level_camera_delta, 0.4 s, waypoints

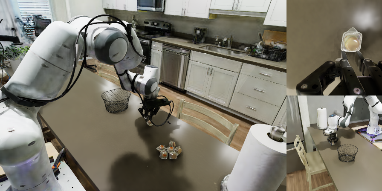R 58 640 866, 0 100 -1, -93 0 -38, 22. Camera 663, 2 48 88, 100 -4 0

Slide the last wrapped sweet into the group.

R535498410500498501500
